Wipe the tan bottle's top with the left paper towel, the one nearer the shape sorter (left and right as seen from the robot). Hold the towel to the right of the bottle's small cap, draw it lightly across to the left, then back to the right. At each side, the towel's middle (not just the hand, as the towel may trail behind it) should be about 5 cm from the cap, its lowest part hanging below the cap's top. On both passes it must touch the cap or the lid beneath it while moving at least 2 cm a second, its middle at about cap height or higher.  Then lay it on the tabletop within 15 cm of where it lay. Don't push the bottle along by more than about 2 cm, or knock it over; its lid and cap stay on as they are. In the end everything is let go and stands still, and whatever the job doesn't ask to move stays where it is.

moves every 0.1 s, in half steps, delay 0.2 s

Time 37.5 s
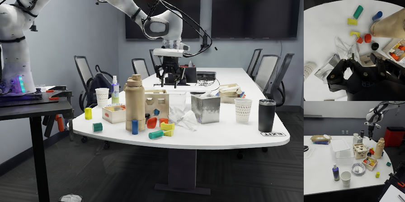C512 R519558579493600499405494532060e417438574

R510502503
R510502503
R510502503
R508502501
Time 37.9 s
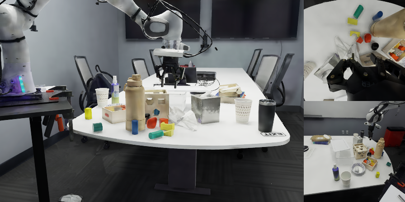C512 R519558580493600500405494531060e417438574

R506502501
R506502501
R504504499
R504504499
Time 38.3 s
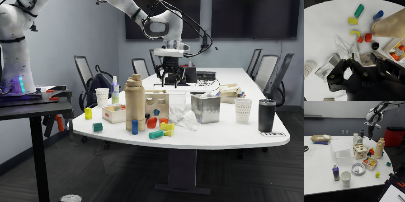C512 R520558580494600500405494531060e417438574

R503504500
R503504500
R503502500
hold
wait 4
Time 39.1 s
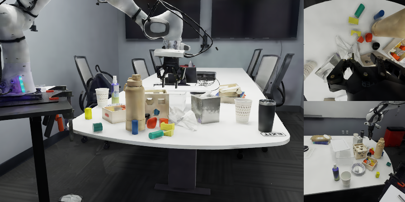C512 R520558580494600500405494531060e417439574

hold
hold
hold
hold
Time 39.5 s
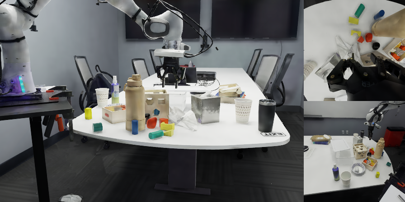C512 R521558580494600500405494531060e417439574

hold
hold
hold
hold
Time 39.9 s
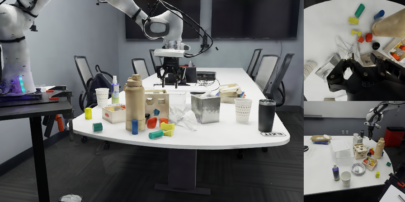C512 R521558580494600500405494531060e417439574

hold
hold
hold
hold
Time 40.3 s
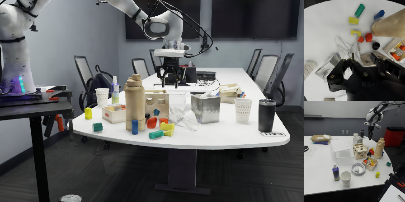C512 R521558580494600500405494531060e417439574

done
